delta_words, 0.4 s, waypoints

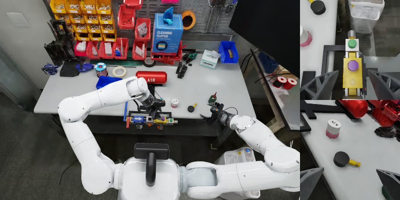R 353 954 579, -46 56 68, 62 -34 71, 75. L 73 960 539, 46 89 -2, -3 0 -100, 44. Camera 1061, 1 83 56, 100 -1 0

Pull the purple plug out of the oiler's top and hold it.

R right 83 down 38 away 45 tipaway 5 cw 19 tipleft 20 open 1 L right 0 open 1
